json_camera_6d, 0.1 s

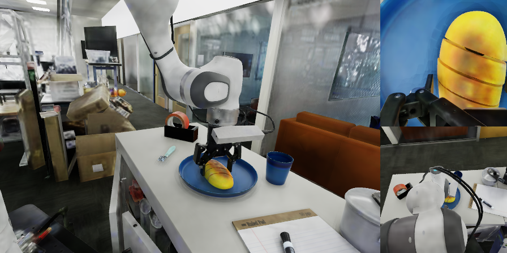R 82 148 631, -5 95 32, -95 5 -31, 88. Camera 349, 5 -95 -32
{"arm": {"position": [0.082, 0.148, 0.631], "rotation": [0.312, 0.316, -0.896, -0.949, 0.053, -0.311], "gripper": 0.088}}

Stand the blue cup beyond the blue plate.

{"arm": {"position": [0.084, 0.144, 0.631], "rotation": [0.309, 0.319, -0.896, -0.950, 0.051, -0.310], "gripper": 0.088}}
